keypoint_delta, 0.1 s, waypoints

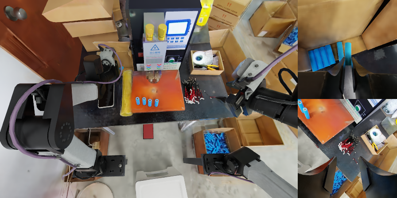R 230 366 183, -53 52 67, 59 -34 73, 49. L -149 592 406, 32 48 82, 95 -15 -28, 13. Camera 642, 1 92 40, 100 -1 0

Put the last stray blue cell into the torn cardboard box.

R501500501496501494500499502 L502502500487495508512491500
